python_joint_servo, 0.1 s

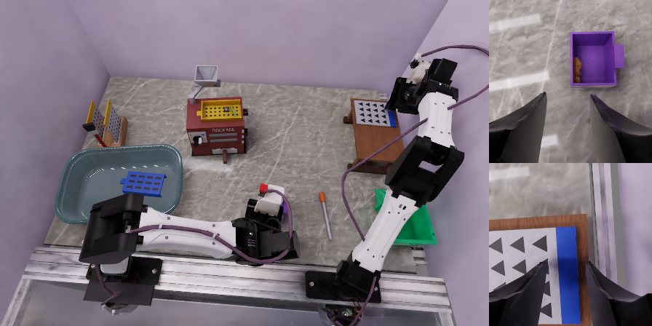R joints -23 135 127 -40 -15 -11, 560 -496 134, 69 0 -72, -8 -99 -7, 39. L joints -84 107 73 -33 -54 -62, 160 -77 93, 83 -14 -54, -17 -99 -1, 40. Camera -104 -37 849, 49 3 -87, 7 -100 1
right.servo_j([-0.403, 2.355, 2.211, -0.706, -0.260, -0.187])
right.gripper.move(0.039)
left.servo_j([-1.458, 1.870, 1.274, -0.582, -0.935, -1.086])
left.gripper.move(0.040)

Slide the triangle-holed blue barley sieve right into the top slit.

right.servo_j([-0.412, 2.344, 2.152, -0.707, -0.298, -0.198])
right.gripper.move(0.040)
